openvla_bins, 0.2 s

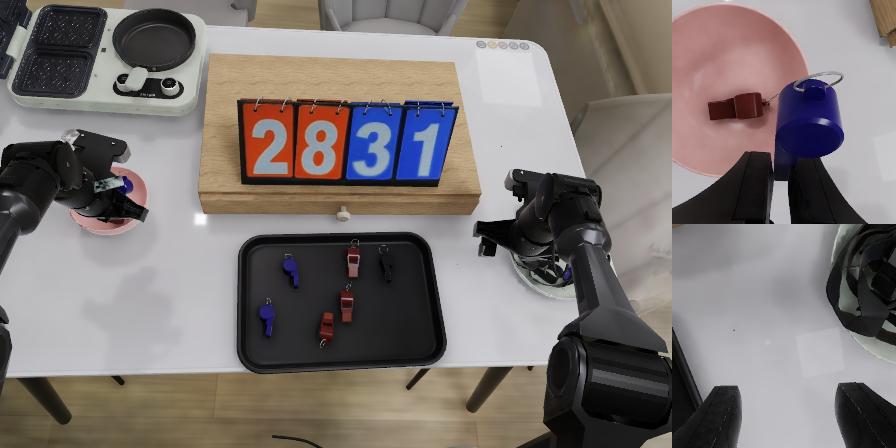R 276 44 862, -4 34 94, 98 18 -3, 48. L -353 -25 826, -1 20 98, 94 33 -5, 7. Camera 869, 10 -47 -88

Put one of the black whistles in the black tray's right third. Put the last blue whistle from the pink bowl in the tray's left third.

172 122 124 137 142 152 185 128 128 128 128 128 128 0
